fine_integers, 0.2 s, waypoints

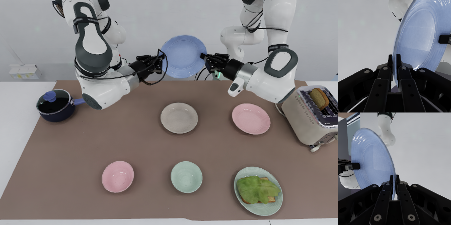R 404 -62 374, -77 63 -10, -62 -78 -7, 8. L 394 114 372, -69 -73 -6, 72 -69 11, 7. Camera 1054 -38 886, -59 1 -81, 1 100 1
40351,-6205,37397,-19325,6133,17014,782,39378,11434,37249,18111,6653,-16232,749

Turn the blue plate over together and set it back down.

40872,-6205,37979,-17137,7108,19819,0,39704,11533,37229,15999,7727,-18850,40
